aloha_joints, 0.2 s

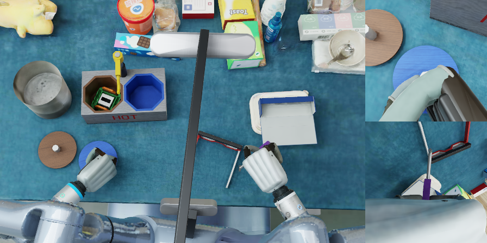R joints 11 -81 -11 -113 -110 82 -89, 263 -187 171, 55 -3 -83, 48 82 29, 11, tips -12 105 109, -27 119 132, -31 81 85, -49 78 81, -63 79 64. L joints -9 -85 11 -83 113 75 78, 230 280 24, 41 23 -88, 48 -87 0, 17, tips 15 100 114, 35 119 133, 29 80 71, 47 78 67, 63 84 55. Camera -44 -4 1356, 30 3 -95, 10 -99 0
[-0.163, -1.483, 0.188, -1.447, 1.965, 1.301, 1.358, 0.18, 0.015, 0.100, 0.114, 0.035, 0.119, 0.133, 0.029, 0.080, 0.071, 0.047, 0.078, 0.067, 0.063, 0.084, 0.055, 0.188, -1.407, -0.188, -1.966, -1.915, 1.428, -1.556, 0.11, -0.012, 0.105, 0.109, -0.027, 0.119, 0.132, -0.031, 0.081, 0.085, -0.049, 0.078, 0.081, -0.063, 0.079, 0.064]

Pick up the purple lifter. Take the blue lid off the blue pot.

[-0.165, -1.486, 0.191, -1.439, 1.975, 1.308, 1.346, 0.44, 0.015, 0.100, 0.114, 0.035, 0.119, 0.133, 0.029, 0.080, 0.071, 0.047, 0.078, 0.067, 0.063, 0.084, 0.055, 0.189, -1.406, -0.187, -1.965, -1.915, 1.428, -1.555, 0.00, -0.012, 0.105, 0.109, -0.027, 0.119, 0.132, -0.031, 0.081, 0.085, -0.049, 0.078, 0.081, -0.063, 0.079, 0.064]
